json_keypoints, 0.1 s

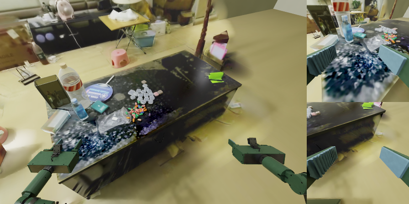R 477 -407 129, 78 -1 -62, -1 -100 1, 86. L 475 392 131, 93 -1 -36, -1 -100 -1, 86. Base. Camera 139 -1 757, 69 0 -72, 0 -100 0
{"right": {"points": [383.3, -405.3, 204.0, 477.7, -353.9, 128.9, 476.8, -459.7, 129.7]}, "left": {"points": [362.7, 392.9, 173.8, 474.1, 339.1, 130.3, 475.2, 445.0, 131.1]}, "base": [0.0, 0.0, 0.000]}

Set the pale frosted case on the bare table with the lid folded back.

{"right": {"points": [383.5, -405.6, 203.8, 477.8, -354.0, 128.7, 476.9, -459.8, 129.4]}, "left": {"points": [362.8, 392.9, 173.9, 474.3, 339.1, 130.3, 475.3, 445.0, 131.1]}, "base": [7.9, -5.5, 0.010]}
